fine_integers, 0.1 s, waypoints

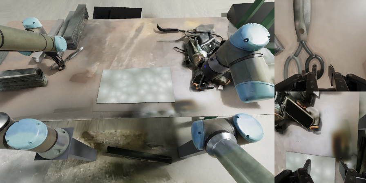R 226 -294 231, 26 -1 -97, -97 1 -26, 60. L 521 532 42, 0 0 -100, -59 -81 0, 26. Camera -139 6 745, 52 -1 -86, -3 -100 0
22573,-29448,23070,-20765,20910,-2810,5997,52125,53227,4192,-29866,9717,-5,2639

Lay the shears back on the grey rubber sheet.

22567,-29437,23054,-20745,20926,-2811,5971,52200,53119,3977,-29866,9736,42,2624
